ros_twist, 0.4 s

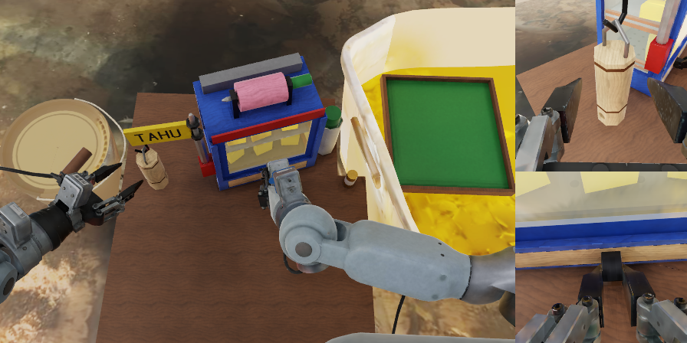R 485 66 26, 63 21 -75, 31 -95 0, 16. L 417 334 188, 74 -54 -40, -59 -81 -1, 55. Camera 94 79 969, 40 1 -92, 4 -100 0

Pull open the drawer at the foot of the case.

right_twist: {linear: {x: -0.078, y: -0.025, z: 0.000}, angular: {x: 0.00, y: 0.00, z: 0.00}}
right_gripper: {position: 0.000}
left_twist: {linear: {x: 0.000, y: 0.000, z: 0.000}, angular: {x: 0.00, y: 0.00, z: 0.00}}
left_gripper: {position: 0.056}
